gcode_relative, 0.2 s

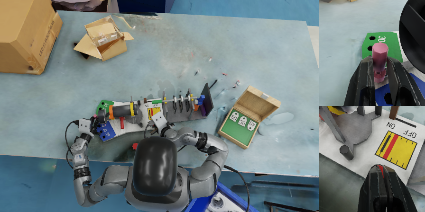R 260 33 79, 56 49 -67, 65 -76 0, 3. L 268 318 56, 94 -14 -31, -14 -99 1, 15. Camera -30 9 983, 38 1 -92, 8 -100 2

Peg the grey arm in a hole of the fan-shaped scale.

T1 G91 G1 X0.0 Y0.0 Z0.0 A0.0 B0.0 C0.0 S2.6
T2 G91 G1 X1.2 Y1.0 Z0.1 A0.0 B0.0 C0.0 S0.0
